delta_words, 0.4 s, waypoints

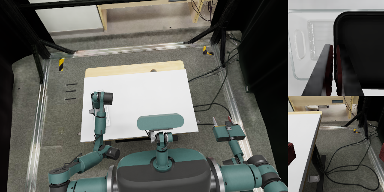R 451 1118 322, -8 39 92, 100 3 7, 86. L -320 1181 376, -17 98 -4, -22 0 98, 2. Camera 1288, -2 92 39, 100 2 0

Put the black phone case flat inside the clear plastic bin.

L right 1 down 34 away 1 tipaway 0 close 2
